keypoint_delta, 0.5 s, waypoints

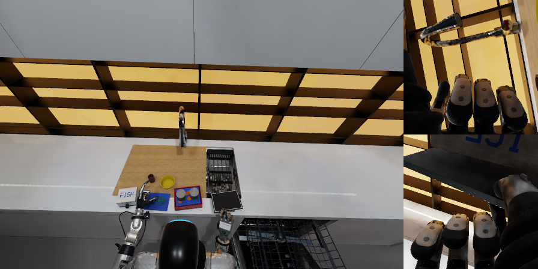R 149 898 322, 10 18 98, -4 98 -17, 6, tips -2 -86 138, -2 -108 139, 3 -82 91, 19 -84 92, 32 -91 85. L -231 812 389, 82 -23 52, -56 -15 81, 82, tips -13 51 139, -15 155 138, 6 89 85, 19 95 84, 32 100 78. Camera 963, 2 71 71, 100 -3 0

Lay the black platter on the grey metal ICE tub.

R499516497500504500501491502t500500500i500500500 L500500500
